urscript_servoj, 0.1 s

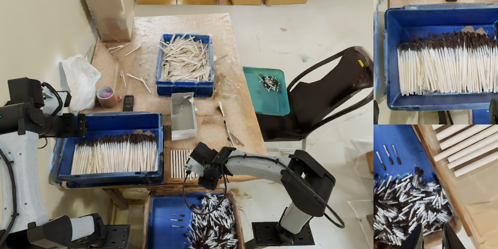R joints 53 100 58 -38 -3 -13, 194 -59 68, 7 18 -98, 92 -40 -1, 19. L joints 13 76 98 -84 6 11, 270 376 355, 48 0 -88, 2 -100 1, 98. Camera -112 26 950, 55 -2 -84, -2 -100 1
servoj([0.9214, 1.7386, 1.0162, -0.6598, -0.0556, -0.2347]) # right
rq_move(206) # right
servoj([0.2310, 1.3307, 1.7185, -1.4731, 0.1088, 0.1855]) # left
rq_move(0) # left

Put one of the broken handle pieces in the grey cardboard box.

servoj([0.6727, 1.7666, 1.1359, -0.8114, -0.0866, -0.3856]) # right
rq_move(205) # right
